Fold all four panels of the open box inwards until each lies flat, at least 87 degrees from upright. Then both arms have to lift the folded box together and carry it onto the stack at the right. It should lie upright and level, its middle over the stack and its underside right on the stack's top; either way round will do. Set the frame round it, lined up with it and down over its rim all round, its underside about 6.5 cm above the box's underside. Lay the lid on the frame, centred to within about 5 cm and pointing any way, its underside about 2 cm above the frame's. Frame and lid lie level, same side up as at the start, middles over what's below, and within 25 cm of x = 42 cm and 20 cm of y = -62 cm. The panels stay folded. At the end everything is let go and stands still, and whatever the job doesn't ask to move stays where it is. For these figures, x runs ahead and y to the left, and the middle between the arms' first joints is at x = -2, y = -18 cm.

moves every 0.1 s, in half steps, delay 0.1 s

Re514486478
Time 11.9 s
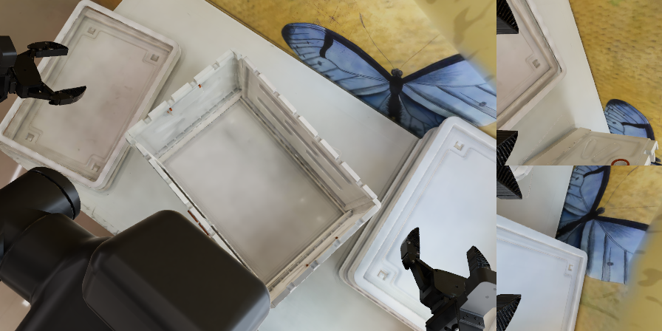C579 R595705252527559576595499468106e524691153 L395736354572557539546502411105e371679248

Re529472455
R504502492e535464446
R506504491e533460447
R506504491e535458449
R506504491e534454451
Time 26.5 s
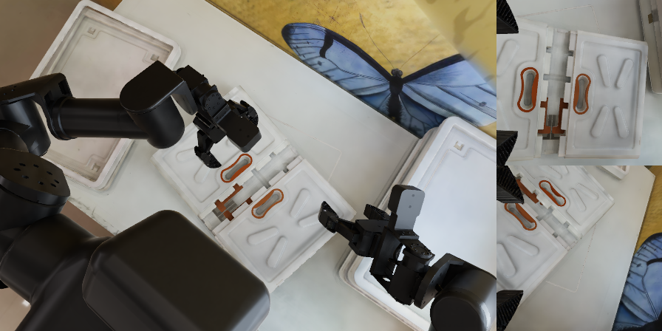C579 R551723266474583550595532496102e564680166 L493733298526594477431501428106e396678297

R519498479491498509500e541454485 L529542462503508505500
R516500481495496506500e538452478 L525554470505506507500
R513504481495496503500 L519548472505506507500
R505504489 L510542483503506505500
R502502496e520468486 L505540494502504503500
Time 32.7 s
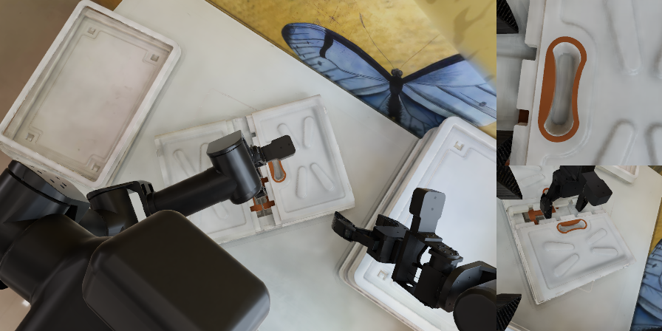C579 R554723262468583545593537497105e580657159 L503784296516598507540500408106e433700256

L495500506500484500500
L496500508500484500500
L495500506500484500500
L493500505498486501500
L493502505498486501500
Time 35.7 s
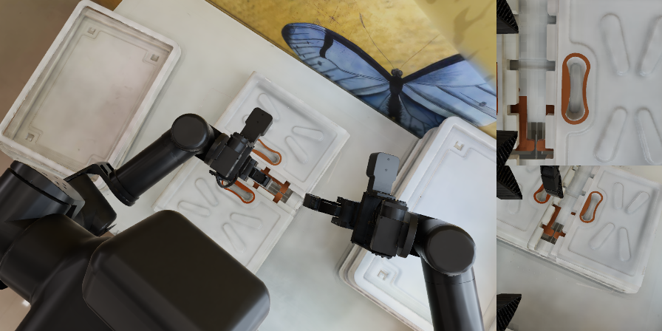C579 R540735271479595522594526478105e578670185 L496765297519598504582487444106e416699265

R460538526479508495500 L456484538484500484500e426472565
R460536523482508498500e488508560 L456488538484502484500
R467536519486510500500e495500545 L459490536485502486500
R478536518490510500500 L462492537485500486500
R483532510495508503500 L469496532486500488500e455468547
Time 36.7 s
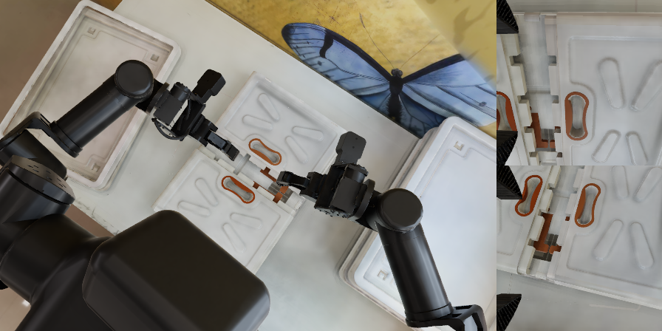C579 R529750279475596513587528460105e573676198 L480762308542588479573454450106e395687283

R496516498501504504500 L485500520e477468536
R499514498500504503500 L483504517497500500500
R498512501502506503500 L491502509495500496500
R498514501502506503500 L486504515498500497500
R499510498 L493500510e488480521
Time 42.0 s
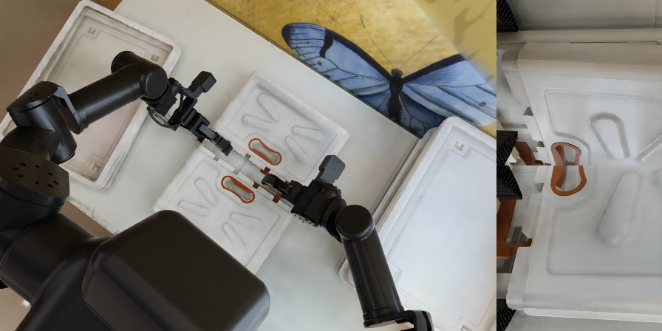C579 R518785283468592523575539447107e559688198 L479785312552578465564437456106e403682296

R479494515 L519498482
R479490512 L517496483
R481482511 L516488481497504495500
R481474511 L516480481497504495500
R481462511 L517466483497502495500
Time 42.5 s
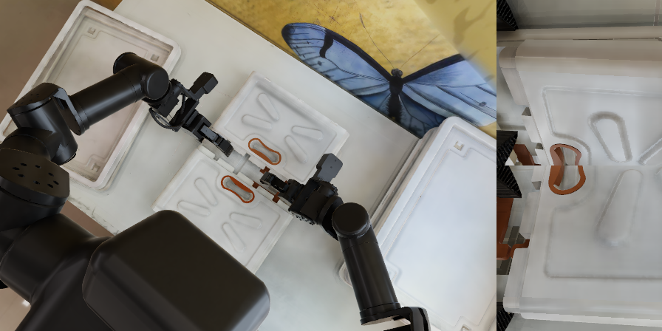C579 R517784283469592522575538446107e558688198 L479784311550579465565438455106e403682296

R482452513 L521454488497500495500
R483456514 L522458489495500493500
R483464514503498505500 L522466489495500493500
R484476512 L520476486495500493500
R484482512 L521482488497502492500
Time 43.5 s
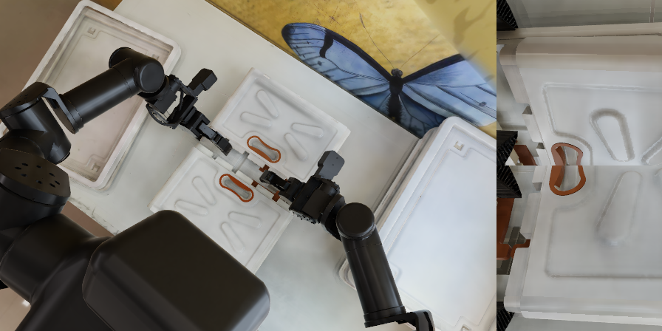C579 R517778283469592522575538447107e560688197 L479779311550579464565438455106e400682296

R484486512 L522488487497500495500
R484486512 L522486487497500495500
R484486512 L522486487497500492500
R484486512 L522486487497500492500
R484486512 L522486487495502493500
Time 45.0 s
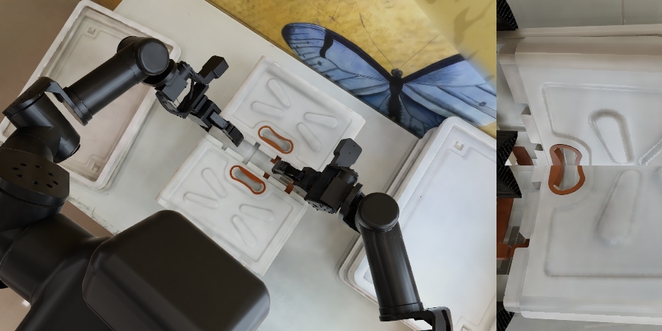C579 R527763288468593521575538446107e566683200 L488764316549580465566440455106e406681299

R542408542505498504500 L586404510495500489500e533478536
R540408535505498504500e522476517 L581406504495500489500
R542412524506498505500e522476507 L583408493494502487500
R548416515506500505500 L587408485492502486500
R552420505505498504500 L593408476491502484500e528484519
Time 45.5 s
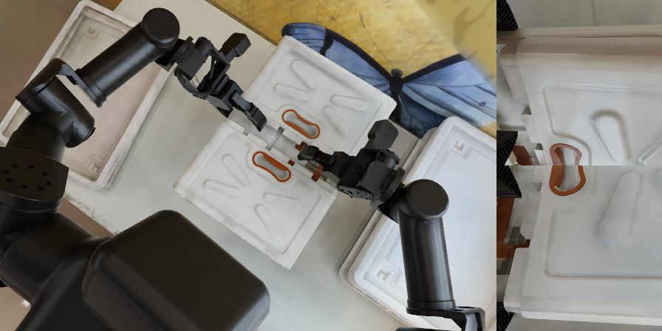C579 R542745292469593521575538446107e573675201 L504745320551578464565438457106e413677305

R555420498505498504500 L593412468491502484500e526484519
R553426492506498505500 L591416462494504485500
R557432487505498504500 L593420458494502485500
R554446483 L591430452492502486500
R550456484505498504500 L585440454492504486500
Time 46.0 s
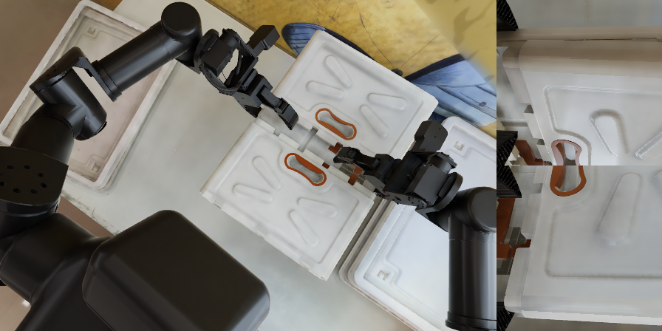C579 R562731285469593521576537447107e581666197 L523731314556573462561432460106e421676307

R534466488505498507500 L570450460494504487500
R532472487505498507500 L569456459494502487500
R539476482505498507500 L574462455492502489500
R537478483505500504500 L571464455492502489500
R537480486505500504500 L571468455494502487500
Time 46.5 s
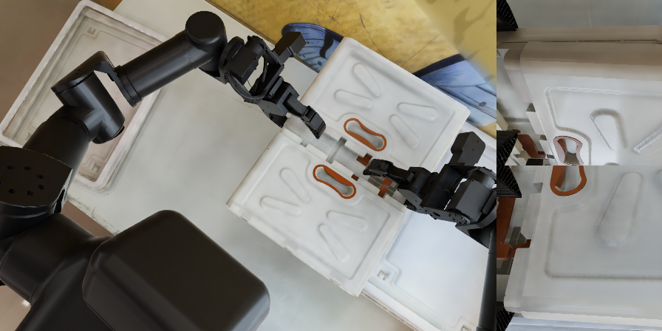C579 R575728278469593521576538446107e585660194 L536727307559570460559429462106e429677306

R539482482505498507500 L574472452495502489500
R539486482503498505500 L571468452492502489500
R540484484505498504500 L571468452492502489500
R543484482506498505500 L574472452494502487500
R534484488506500505500e513472498 L564470455494504487500
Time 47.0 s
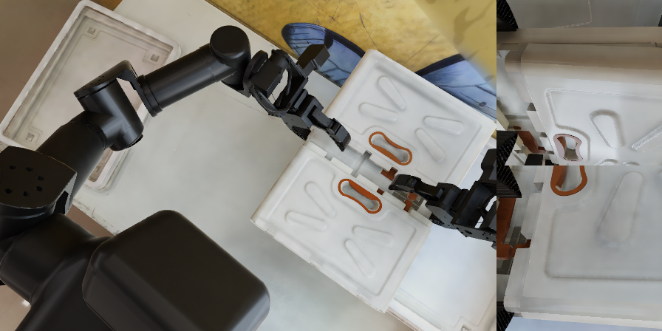C579 R588728270469593520576537447107e587657193 L549726299562567459556426463106e437678303

R531484492506500505500e513470498 L562470459493502490500e533490498
R538484485505498504500 L568470457493502490500e539488499
R537484483 L566470451495504489500
R530482491505498504500 L559472458495502489500
R527484493505498504500 L555472461493502490500
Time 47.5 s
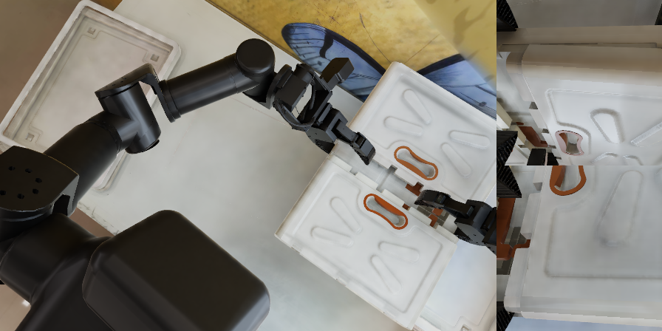C579 R600728263468592521575538447107e590650192 L561725292564564457553424464106e446677302

R529486492 L557472460493502490500
R529490489 L558474461493502490500e534482500
R529490489 L557476460494502492500e534478503
R527494490 L555480461497502492500
R529498489 L556482458495502493500
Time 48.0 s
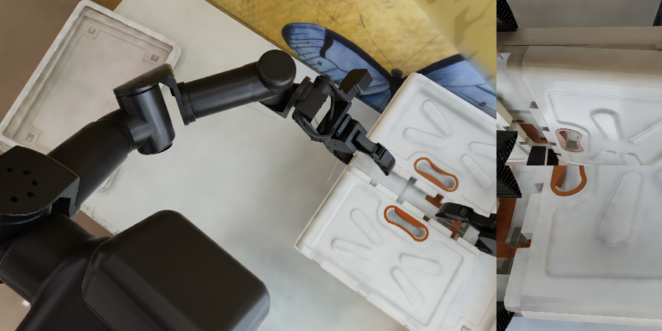C579 R611728256468592522575539447107e592643192 L572725286565562456551421465106e454674300

R526502491e506474508 L554488459495502493500
R521504495e504476509 L551490464495502493500
R512500499 L540486469495502493500e528480498
R503504505 L532486472495502493500e520480503
R500506510 L527490479498502494500
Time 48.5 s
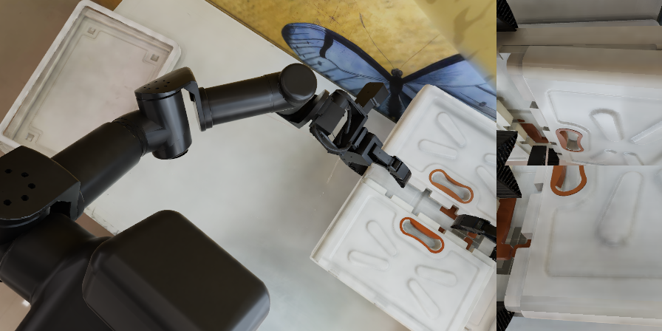C579 R619731251468592522575538447107e592640193 L580729281566561456551421466106e462671298

R498506511 L524492478
R496502512 L524486478497500495500
R495502513 L523486481495500493500
R493502515 L521486481495502493500
R490502514e501490509 L517486483497502495500
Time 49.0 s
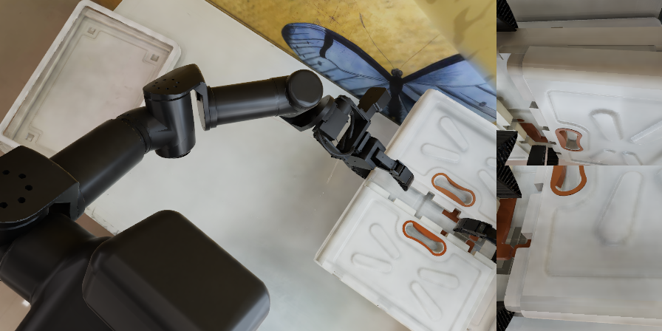C579 R621735249468592522575538447107e592640194 L582731280566561456551421466106e464668298

R489502515e501488509 L517486483
R486498515 L514490482
R484498519 L510494483
R482496520503498505500 L510494483
R481496521503498505500 L507494483
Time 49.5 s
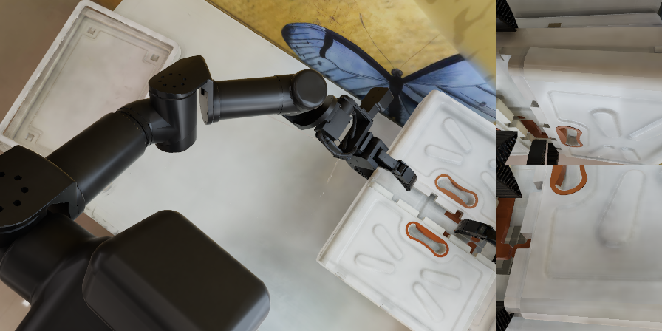C579 R622736249469593522575538446107e592639194 L583731280567560456550420467106e466665299

R481496521503498505500 L507494483
R481494521503496505500 L507494483
R481494521505496504500 L507494483
R481494521505498504500 L507494483
R481494521506498505500 L507494483
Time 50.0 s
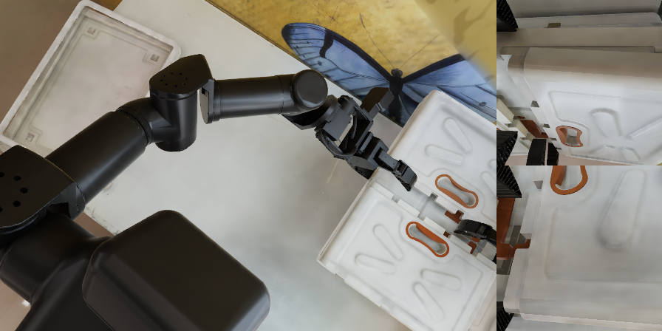C579 R622736249469593521576537447107e592639195 L583731280567560456550420466106e466665300

R481494521505498507500 L507494483
R481494521505498507500 L507494483
R481494521503498505500 L507494483
R481494521503498505500 L507494483
R481494521505498504500 L507494483
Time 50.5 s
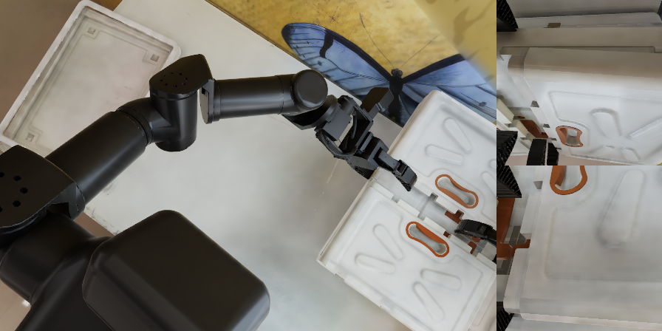C579 R622736249469593521576538446107e592639195 L583731280567560456550420466106e466665300

R481494521505498504500 L507494483
R489492515505498507500 L499494488
R497494510505498507500 L493494493
R508490501 L476492505
R523486491 L464490515
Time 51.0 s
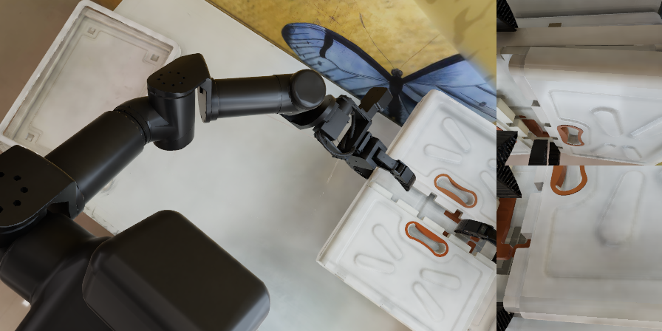C579 R622735249466591523575541448107e592639196 L581730280567559455549419467106e462666302

R525468487 L454482528
R519454489 L446474531
R514458495 L460478523
R508450497 L459484522501500502500
R503436498 L446484521
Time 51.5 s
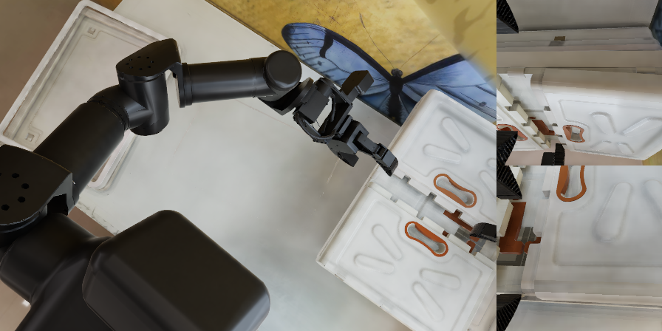C579 R626724247466591523575541448106e593634194 L569725288567560455549420466106e448667309

R506430501 L444484528501500502500
R499442506502494496500 L440494523503500505500
R493452507502490496500 L435500519506500508500
R490456507502488496500 L432506521506498508500
R493472505500494497500 L459502512
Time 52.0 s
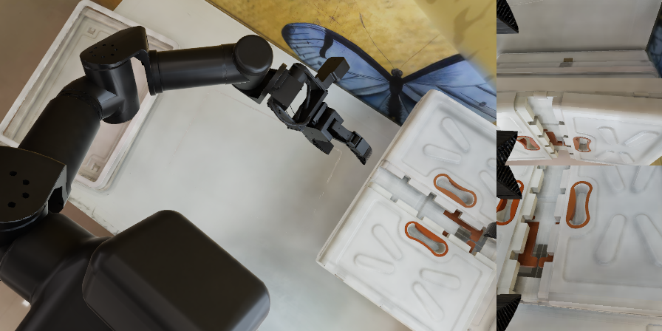C579 R624711248466592522579540453106e594628191 L553724295564565459554424463106e435666313

R489486508500490497500e501476494 L458506513502498506500
R479492512501482494500e501476492 L443508516504498509500
R481492508500478490500 L431510524507496510500
R486494508504484495500 L455506512505498507500
R484494509502484496500 L454506511503500505500
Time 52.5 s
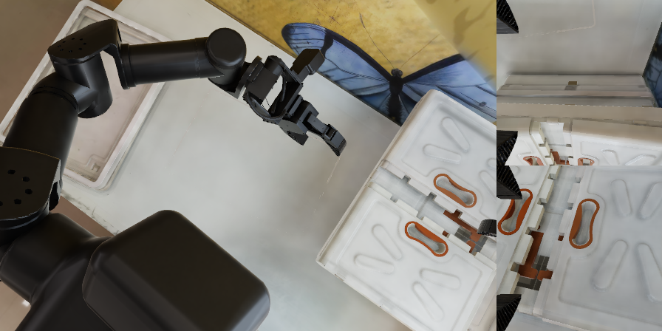C579 R620710251468593519586537466106e594625189 L540726300560571463559430461106e423665315

R480494509501482494500 L443508516506500508500
R474492516503478493500 L429512524507498510500
R484494509501484494500 L455504512503498505500
R484494509501484494500 L453506514505498507500
R481494511503480493500 L442508514506498508500
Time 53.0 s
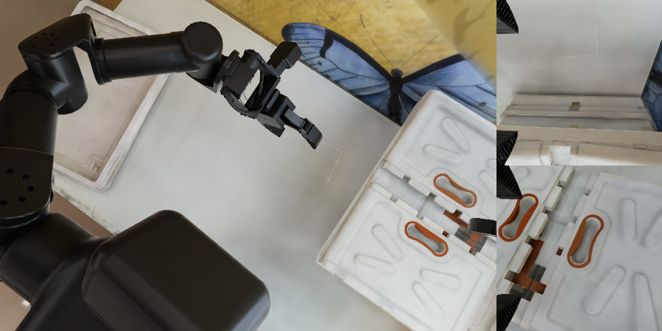C579 R616709253470594515592533479106e594623188 L528727304556576467564435458106e414663316

R476494515504478495500e499480496 L430510523507498510500
R483496510502486496500e500480497 L455506512503498508500
R487494506500486493500 L455506512503498508500
R481492511503480493500 L440510516506498508500
R474492516503478493500 L429514524507498510500
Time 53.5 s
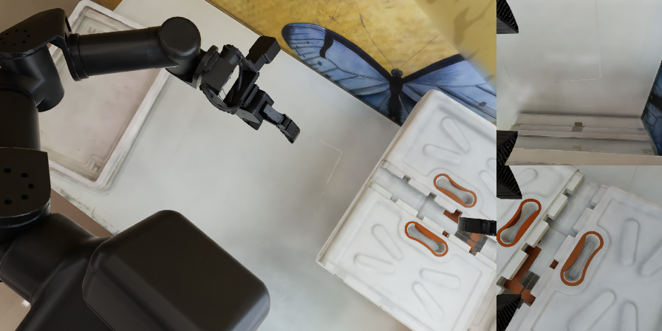C579 R611707256472595512596529496106e594621187 L513730310551582473570443457106e404659315

R481496508502486496500 L455510512505500507500e470500489
R483496510502484496500 L455512512505498507500e472500488
R481494511503480493500 L443514516505498507500
R474492516503478493500 L430520523507498510500
R483494510501486494500 L455512512505498507500
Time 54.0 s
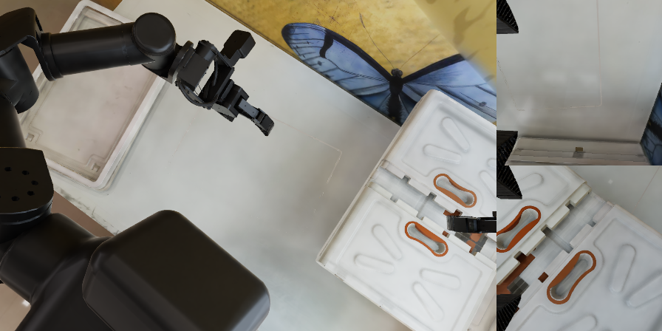C579 R605706259475596510596524512106e594619187 L498733316545587479574450455106e395656314

R479498512501484494500 L455514510503500508500
R474500519501480494500 L443518516506500508500
R466502524499476496500 L430522523507498510500
R477502516500484497500 L454514511503498508500
R471504518500484497500 L454514511505498507500
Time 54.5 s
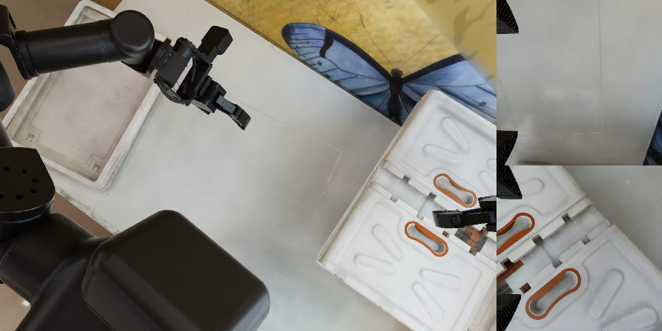C579 R599706264477597507594520527106e594618190 L486737320539590484578458454106e388652312

R466506524499482496500 L442518514506498508500
R459508532499476496500 L429522521505498511500
R472508520498484497500 L456514511503500508500
R470510516498484497500 L454516511505498507500
R465510523498480497500 L441520517506498508500
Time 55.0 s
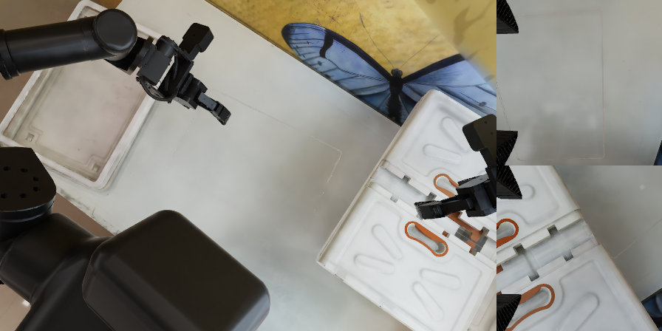C579 R591707270480598503589517542106e593618197 L473740325534593489581465453106e382649310

R456512528498476497500 L429522521505498511500
R469508519499484498500 L454516511503498508500
R471508518499486498500 L452516512505498507500e481496487
R466510524498482497500 L440520516506498508500
R456512528498476497500 L431522520505496511500
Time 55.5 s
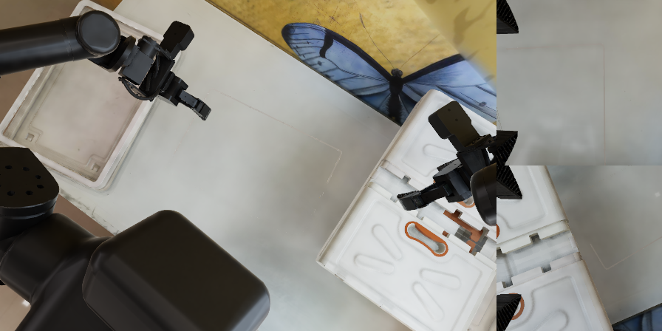C579 R582709277482598499581515556106e592617205 L458745330527596495584474453106e377646307

R471510518498484497500 L455514512503498508500
R471510518498484497500 L453514514505498507500
R466510524498480497500 L440520516506498508500
R456510528498476497500 L428522519505498511500
R474508519498486497500 L454516511503498508500
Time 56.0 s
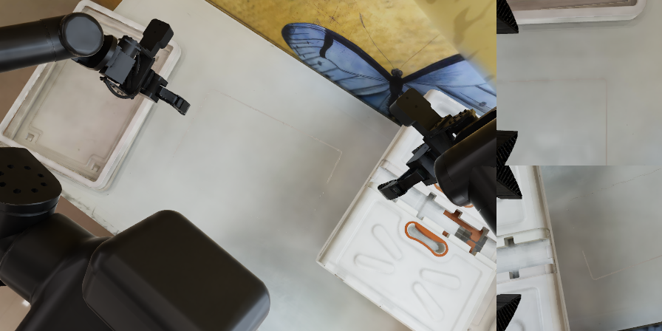C579 R573711284486599495570514570106e589616214 L444749336520598500586482453106e373642304

R474510519498486497500 L452518512506498508500
R469510522499482496500 L443526516507498510500
R460512526499478496500 L431530517505498511500
R474508516498486497500 L455520510502498506500
R484510509497492492500 L460522509503498508500
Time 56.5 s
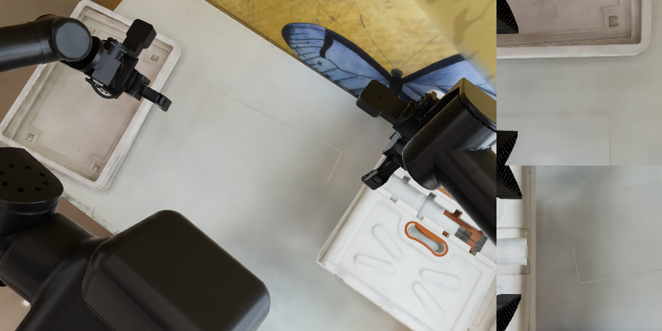C579 R565713289489599492559513580106e585616223 L431754340513599505588491454106e371640303

R493512507498494487500e487510526 L459528512505498507500
R490512507496492488500e487510526 L459528507505498507500
R488510504497494492500 L463522507502498506500
R492506503500496493500 L472518505501498504500
R498508501499498488500 L478516503502498503500
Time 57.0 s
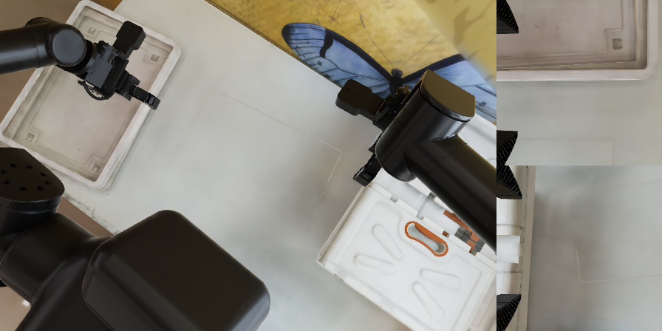C579 R563715291499600490556508582106e582617229 L422759344508599510589497455106e370640302

R500510500497500485500 L484514499
R499510498497500485500 L484512499500500503500
R500510497497498490500 L485510503
R500508497497498490500 L488508501502500503500
R502508499497500490500 L492508499
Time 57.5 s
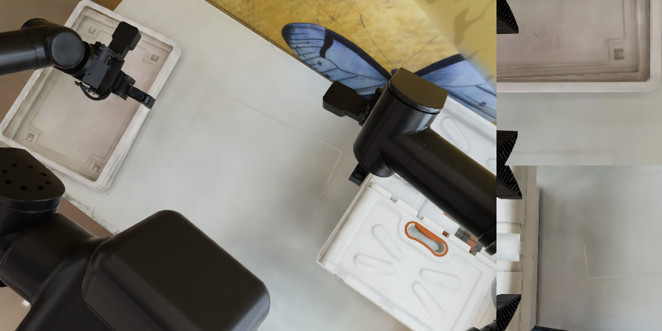C579 R564717291510599489557504582106e579618234 L419761345506599511589499455106e370641302

R500510500498500487500 L494506495
R504512499498500484500 L497504495
R500508497499500491500e486494518 L498502497
R500504497e493490507
R507496503
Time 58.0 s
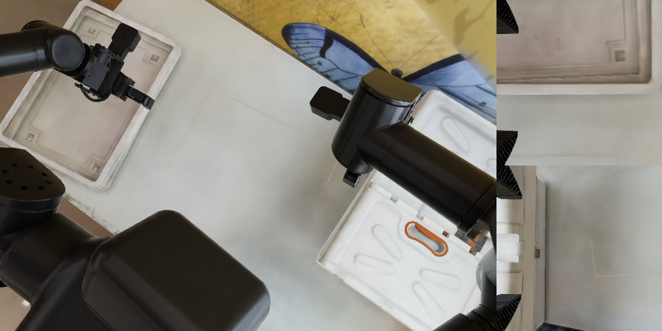C579 R563719290518598487557500582106e575619238 L419762345506599512589500455106e370641302

R504498502
hold
hold
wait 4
R500518500 L499516491500500500487
R500536500 L497534482500500500488
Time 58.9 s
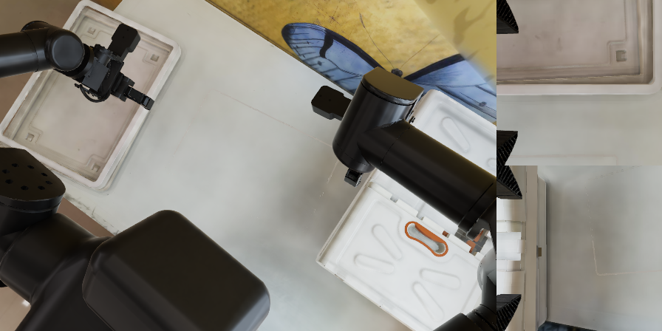C579 R564720291519597488557499582106e575620239 L418763344506599512589500455104e370642302

R498560494 L498552472497500500472
R500572493 L498562472498498501477
R499562491 L497550478498498501485
R499560491 L498554484498500501494
R503566493 L499562498
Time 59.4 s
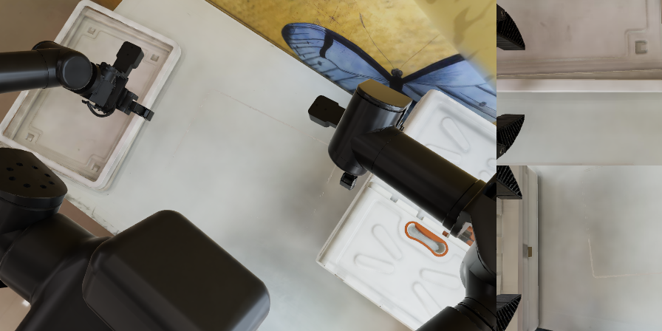C579 R564734291519597488557499582106e574627240 L418776340505599512590500456076e372648302

R508554484e497524500 L501560494
R516536481e504508495 L498550497
R526514481 L499534498
R531504481 L499522498
R534500478 L500510500500500500460
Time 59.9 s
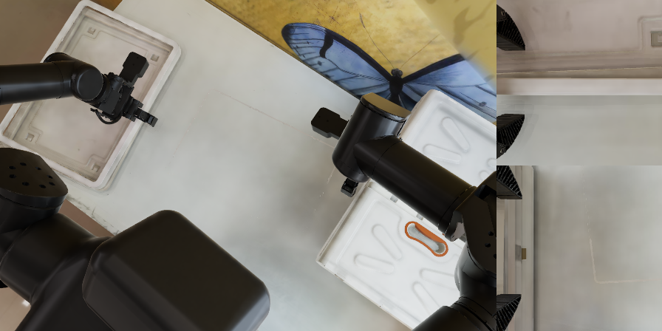C579 R568742287518597487557500582106e576631238 L418786339505599511590500456076e376655302

R536498475 L500504500500500500460
R544498472 L503502500500500500460
R545500470 L503502500500500500460
R542500470 L502500499500500500463
R544500469 L503500498499500498474
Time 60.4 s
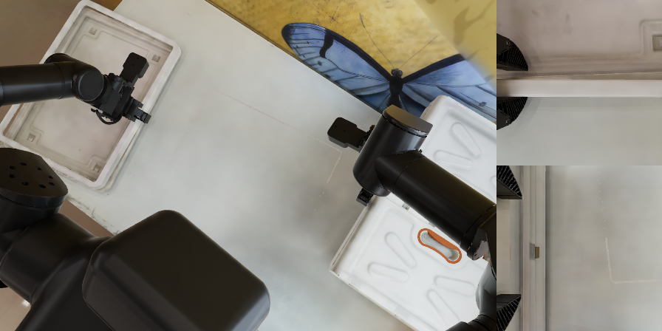C579 R577742282518598488556500583106e581628231 L417787339505599511590501456028e377656302

R542500470 L502500499499500498474
R542500470 L502500499500500500474
R536500472
R530500476
R518500484
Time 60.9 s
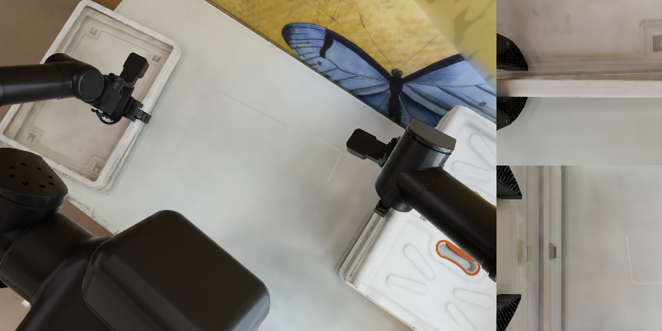C579 R586742276518598488557500582106e584626226 L418787339505599511590500456028e377656302

R510498490
R496490501
R487484506
R484484512
R484486512
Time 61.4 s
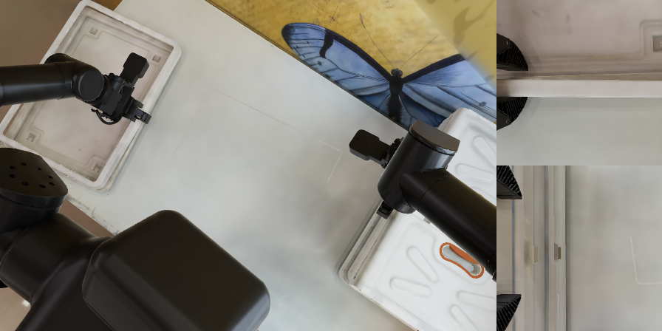C579 R585740276519597487557500582106e585625225 L418787339505599511590500456028e377656302

R489492505
R491492504
R491492504
R490492507
R490492507
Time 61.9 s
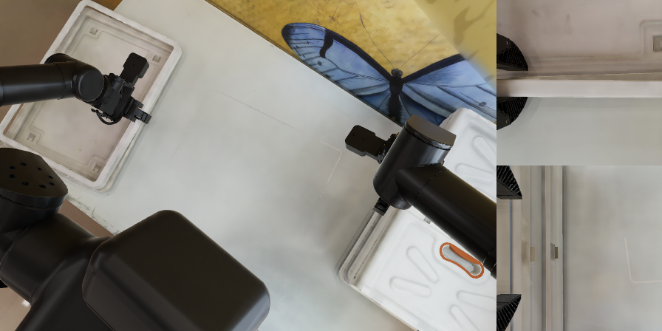C579 R583738278519597487557500582106e584624227 L418787339505599511590500456028e377656302

R490492507
R490492507
R494494502
R496496501
hold
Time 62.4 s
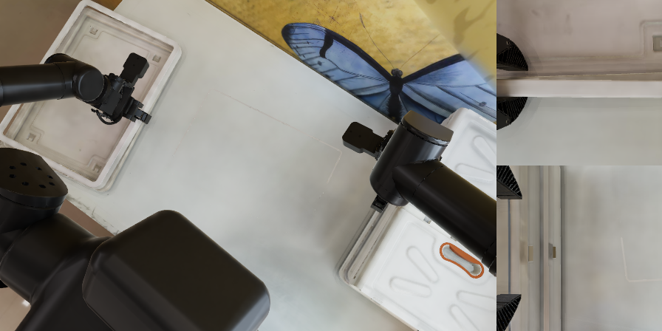C579 R582737279519597488557500582106e583624228 L418787339505599511590500456028e377656302

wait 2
L500496500499500498490
L500494500
L508490497499502496490
L514486492
L528486485498504497490
L542486480498506497490
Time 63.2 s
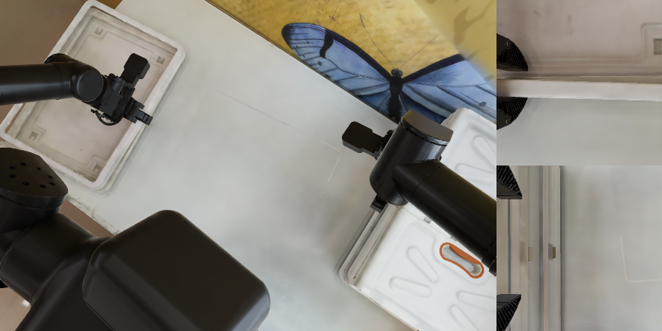C579 R581736279519597487557500582106e583624228 L422785336508599509589497454027e376656302

L557490477499508496490
L566492473500510497490
L549494480500508497490
L549494480500510497490
L556496475500510500490
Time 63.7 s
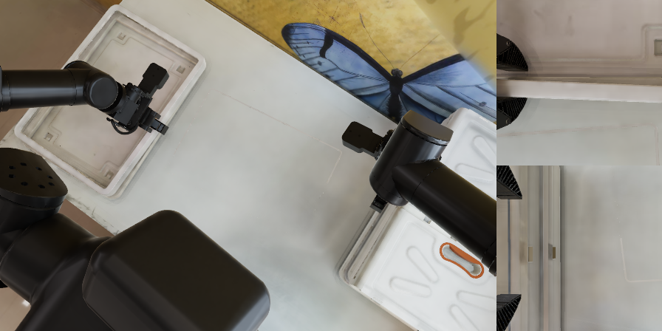C579 R581736279519597487557500582106e583624228 L433784329510599508585496448027e379658302

L558496474500510500490
L553496475500512500490
L555498471500514500490
L552498473500512497490e515526494
L551496471500512497490e517528493
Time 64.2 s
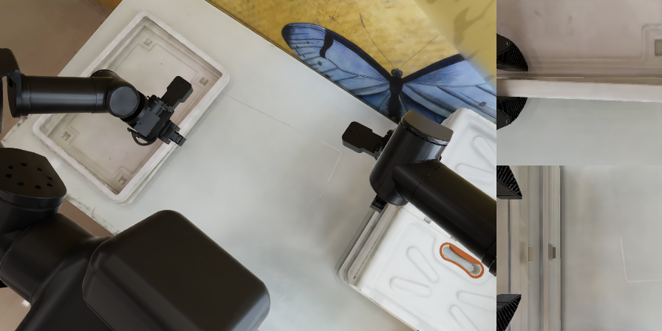C579 R581736279519597487557500582106e583624228 L449784320511599507578496438027e384664303

L555498466500514500490
L553498467500514500490
L551496469502516499490
L553498465502520499490
L550496467499518498490
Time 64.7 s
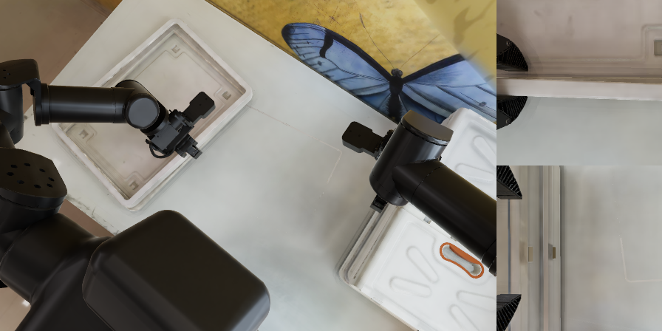C579 R581736279519597487557500582106e583624228 L460784311511599506569496428027e390669302

L550496467499520498490
L551498461502524499490
L548498464500522500490
L545496463500524500490
L547498459502530499490e538524495
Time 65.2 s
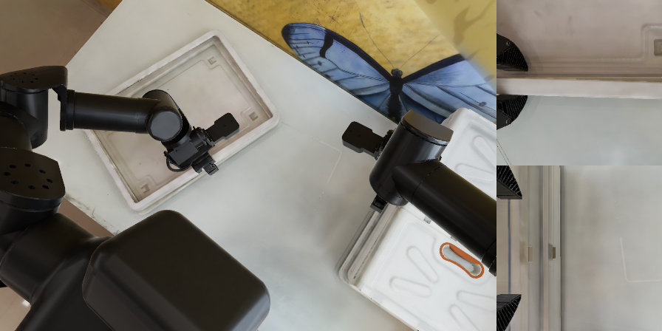C579 R581736279519597487557500582106e583624228 L473784300512599503551496414027e399675302

L537498466500522500490e529522492
L538496463499522498490
L539500458500532500490
L542498453500538500490
L539496458499538498490
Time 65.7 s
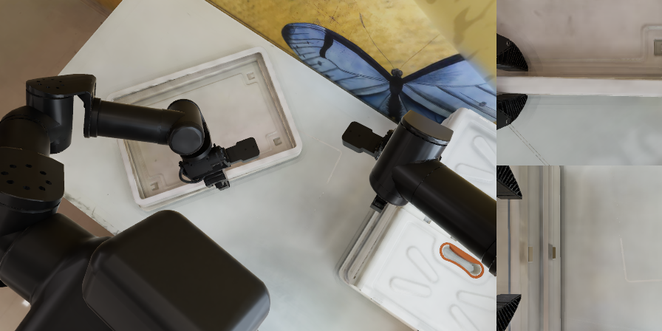C579 R581736279519597487557500582106e583624228 L482784290513599499529496404027e408679302

L528498468500536500490
L528498470500536500490
L524498475500538500490
L520498483502538499490
L517498490502536499490
